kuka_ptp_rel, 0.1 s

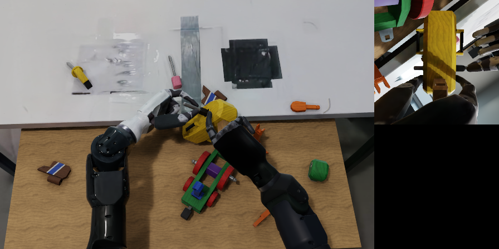R joints -24 -16 26 18 -114 2 -39, 523 -82 73, 92 17 -35, 6 82 57, 56, tips 0 94 172, 1 166 187, -13 98 116, -31 103 119, -51 105 116. L joints -38 -7 23 22 31 12 -43, 541 -23 94, 10 -99 13, 99 8 -13, 8, tips 37 98 171, 37 128 181, 37 94 119, 53 96 115, 70 102 112. Camera 126 -17 905, 42 2 -91, 4 -100 0

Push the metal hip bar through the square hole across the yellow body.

R: PTP_REL {A1 -0.04, A2 -0.09, A3 -0.06, A4 0.08, A5 0.09, A6 -0.05, A7 -0.08}
R: GRIP(10.5)
L: PTP_REL {A1 0.00, A2 0.05, A3 0.01, A4 -0.10, A5 -0.01, A6 0.08, A7 -0.06}
L: GRIP(0.0)
